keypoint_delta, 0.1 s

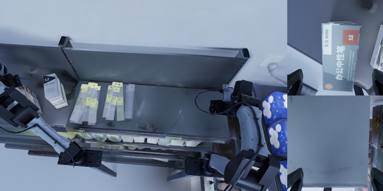R 387 792 345, 2 95 32, 100 0 -7, 91. L -632 757 422, -10 99 11, 87 3 49, 91. Camera 930, 1 88 47, 100 -1 0

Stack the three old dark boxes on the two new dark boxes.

R500500500495500501504500500 L517481494522498488506505499
